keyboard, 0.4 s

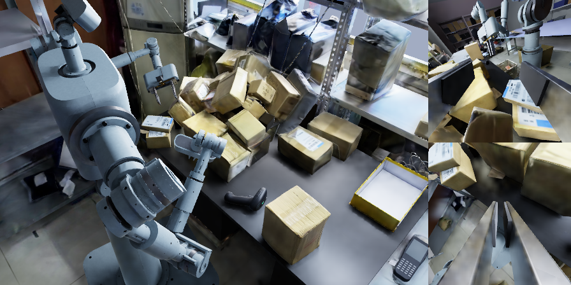R -85 949 936, -13 82 55, 94 29 -20, 8. L -212 875 1226, 28 22 -94, -93 30 -21, 72. Camera 1089, 0 68 73, 100 0 0

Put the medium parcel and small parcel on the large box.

R> a80 f39 w65 i11 q5 j2 x1 L> a52 f70 w69 i11 l13 x16
